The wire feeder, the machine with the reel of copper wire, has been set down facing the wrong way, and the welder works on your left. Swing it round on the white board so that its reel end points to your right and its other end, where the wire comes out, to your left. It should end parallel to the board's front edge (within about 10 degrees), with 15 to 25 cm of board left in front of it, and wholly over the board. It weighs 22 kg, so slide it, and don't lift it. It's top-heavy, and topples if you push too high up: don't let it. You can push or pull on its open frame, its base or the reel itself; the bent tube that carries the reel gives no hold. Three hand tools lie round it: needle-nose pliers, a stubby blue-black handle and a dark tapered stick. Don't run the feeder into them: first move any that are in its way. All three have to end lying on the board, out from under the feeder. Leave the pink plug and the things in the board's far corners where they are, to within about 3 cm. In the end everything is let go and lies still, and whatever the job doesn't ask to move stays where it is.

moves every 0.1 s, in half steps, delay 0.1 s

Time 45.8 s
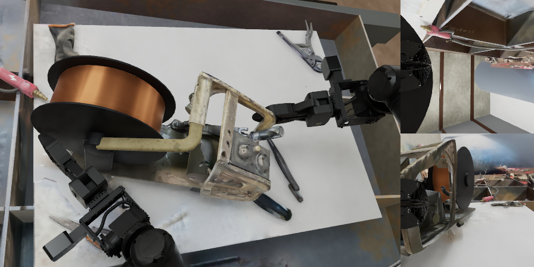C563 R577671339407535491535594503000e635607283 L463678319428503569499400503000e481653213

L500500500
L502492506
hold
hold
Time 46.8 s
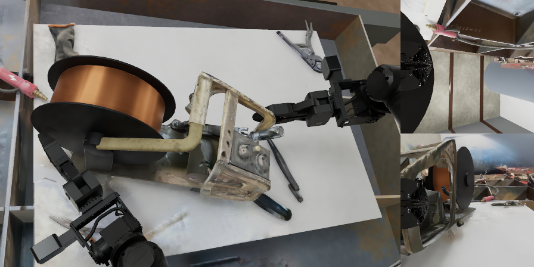C563 R577671340407535491535594503000e634606284 L464676320436504577498400503000e474652209

L500508496
hold
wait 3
R498502494 L502500504
R495504486498500498500 L502500506500502498500
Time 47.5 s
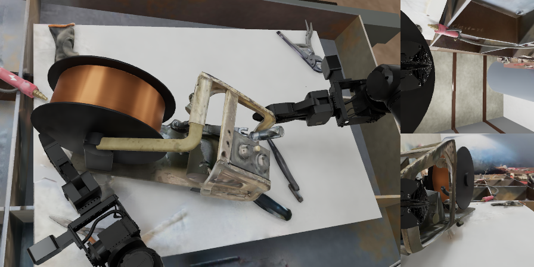C563 R577671340407535491535594504000e635606284 L464677319436504577498400504000e474652207

R497506480496498500500 L502498508
R495508476494496500500 L502496506e517504487
R495512472492496500500 L504494508e523506485
R494514468492496498500 L506496508
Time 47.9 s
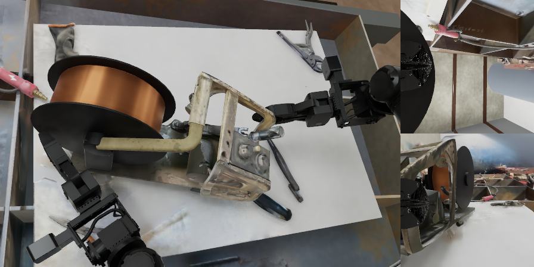C563 R577671339407535492535594504000e637607283 L464677320436505577497400504000e476652206

R494514466492494498500 L507494510
R496512466492492498500 L509492512504504500500
R496514464492492498500 L509492514e517504489
R496514466494494498500 L509490516e521504489
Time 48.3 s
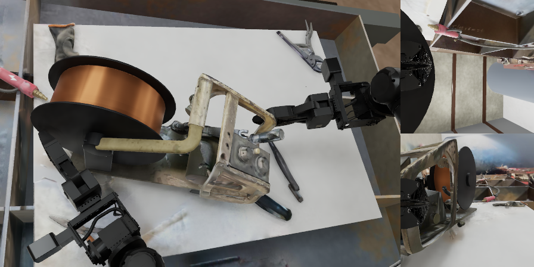C563 R577671337407535490535594504000e638607282 L464677320436505577497400504000e478653205

R496514466494494498500 L509490518
R498512466492492498500e508496498 L511490517
R498512466492492498500e508494500 L513488519504504498500
R500514466494494496500 L515488521504506498500
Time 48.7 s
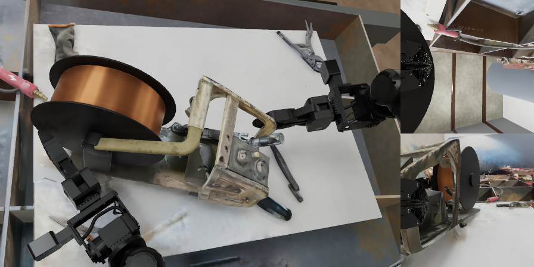C563 R577671335407534488534594504000e640607281 L463677321436505577497400504000e480653204

R500514468496494496500 L515488521504506498500e514502497
R500512468494492498500 L515486521504506500500e518504497
R500512468494492498500 L517488521506506500500
R500514468494494496500 L517486521506506500500
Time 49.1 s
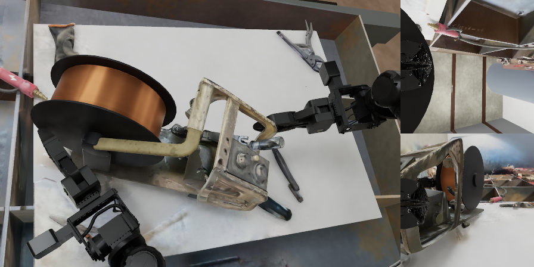C563 R577671333407535486534594505000e642606281 L463676322436505577497400504000e482654203

R500514468494494496500 L517486521504506498500
R500512468492494498500 L519486523504506498500
R500512466492492498500 L519486523504506500500
R500514466494492498500 L519486523504506500500
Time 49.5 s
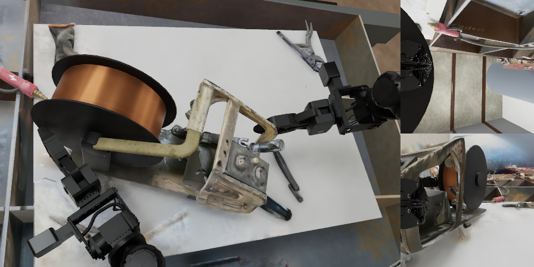C563 R577671331408535484534594506000e643606280 L463676322436505576497400504000e482654203

R500514466494494496500 L519488523504506498500
R500512468494494496500e510494497 L519488523504506498500
R500512466494492498500e506492500 L521486523504508498500
R500514466494492496500 L521488523504508500500
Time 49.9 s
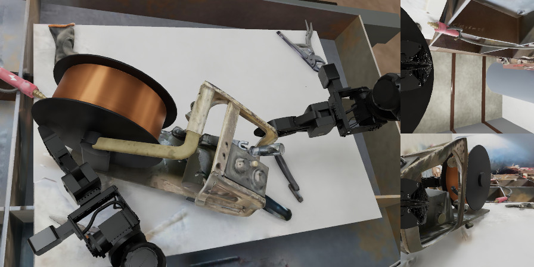C563 R577671329408535482534594507000e644606280 L463676323436505576496400504000e482654204

R500514466492492496500 L521488523504508500500
R500512466492492498500 L521488523504506498500
R500512466494494498500 L521488523504506498500
R500512466494494496500 L523488523504508498500
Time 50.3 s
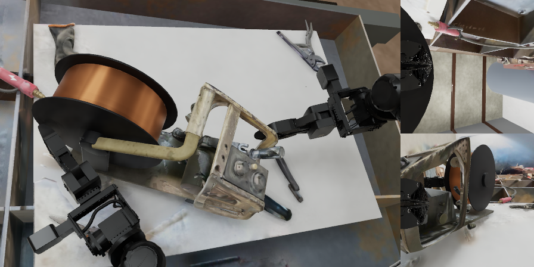C563 R577671327408535480534594508000e644605280 L463676324436505576497400504000e482654205

R500512466494492496500 L523488523504508498500
R500512466494492498500 L523488525504508500500
R500512466492492498500 L523488525504508500500
R500512466492494498500 L523488525504508498500
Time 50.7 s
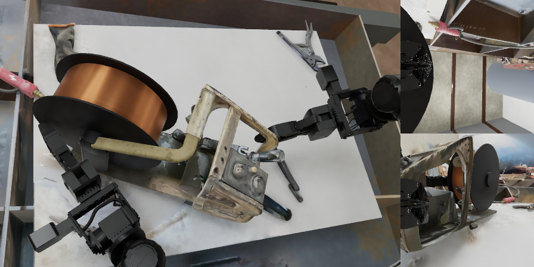C563 R578671325409535478534594508000e646605279 L463676324436505577497400504000e483654205

R500512468494494496500 L525488525504506498500
R500512468494492496500 L525488525504506498500e510502507
R500512468494492498500 L525488525504508498500
R500512466494492498500 L525488525506508498500
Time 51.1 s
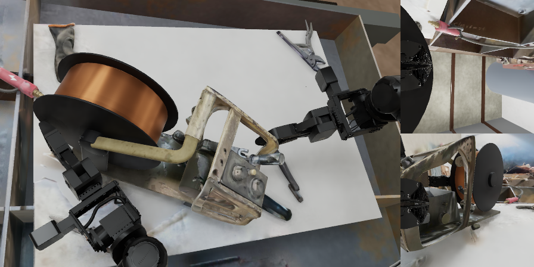C563 R578671324409535476534594509000e646604279 L463676325435505576497400504000e483654206

R500512466494494498500e504492500 L525488525504508498500
R500512468494494498500e504492502 L525488525504508498500
R500512466492492496500 L527488527504508500500
R500510466492492496500 L527488527504508500500
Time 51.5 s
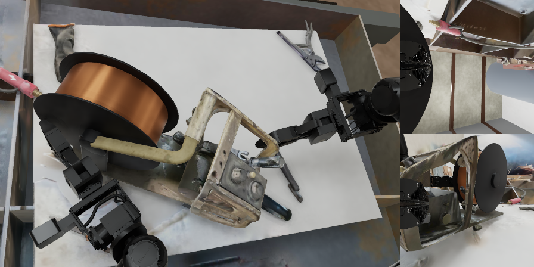C563 R578671322410535474533594510000e647603279 L463676326435505576497400504000e484654207

R500510466494492496500 L527490527504510498500
R500510468494492498500 L527490527504510498500
R500510468494492498500 L529490526504508498500
R500510468494494496500 L529490526504508498500
